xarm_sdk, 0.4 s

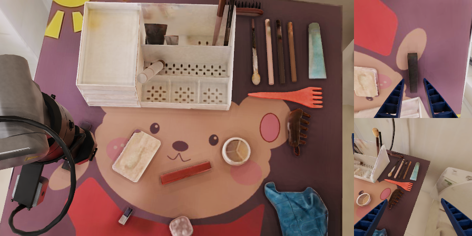R 339 -320 170, 78 20 -59, 27 -96 4, 101. L 356 179 34, 10 -3 -99, 34 94 0, 35. Camera 159 -6 802, 30 0 -95, 0 -100 0
right.set_servo_cartesian([339.1, -319.7, 170.1, 176.5, -53.7, 18.3])
right.set_gripper_position(850)
left.set_servo_cartesian([356.2, 179.2, 34.1, 179.8, 6.0, 159.9])
left.set_gripper_position(294)

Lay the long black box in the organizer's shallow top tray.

left.set_servo_cartesian([356.7, 178.5, 17.0, 179.8, 6.0, 160.0])
left.set_gripper_position(286)
